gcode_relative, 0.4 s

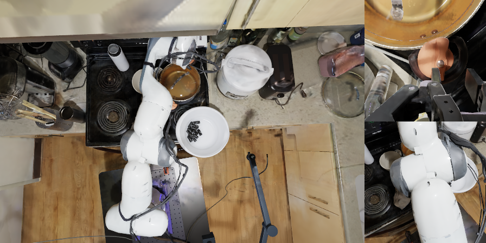R 733 -358 207, 11 -5 -99, 81 59 6, 34. Camera 261 -240 1250, 12 -2 -99, -19 -98 0

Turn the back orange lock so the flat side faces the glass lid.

G91 G1 X-1.7 Y-2.3 Z-11.5 A-0.1 B0.3 C-0.3 S33.8
